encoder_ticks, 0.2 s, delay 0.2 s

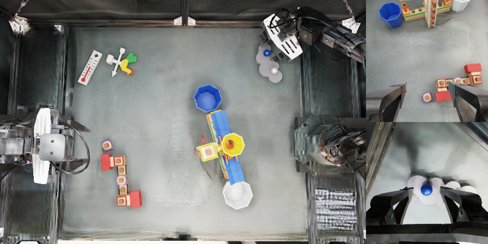R joints -63 14 23 1 52 84, 322 -292 35, -1 0 -100, -84 -55 1, 47. L joints -5 -48 38 4 64 -7, -6 236 271, 0 -57 -82, -100 -1 0, 58. Camera -8 10 864, 10 -1 -100, 1 -100 1
1336,2205,2308,2055,2643,3003,47,1992,1505,2484,2093,2776,1973,58

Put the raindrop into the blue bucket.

1337,2215,2313,2056,2624,3003,15,1992,1505,2484,2093,2776,1973,59
